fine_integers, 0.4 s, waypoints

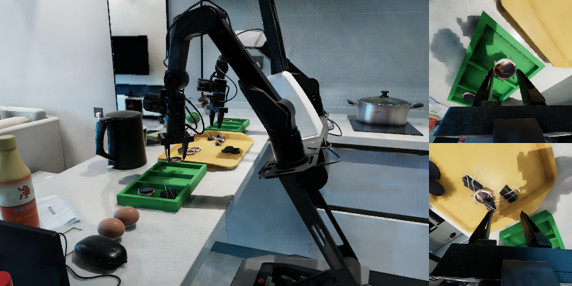R 370 -147 72, 5 15 -99, 82 -57 -5, 54. L 321 308 63, 10 -12 -99, -72 -69 1, 43. Camera -152 1132 389, 37 -89 -28, -92 -38 0
36991,-14719,7158,-26853,-13931,-1669,5371,32075,30752,6334,28194,-12016,2152,4350

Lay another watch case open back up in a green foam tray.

37057,-6075,6365,-25904,-14705,-2904,5414,32923,35526,6163,28053,-12383,2272,3356
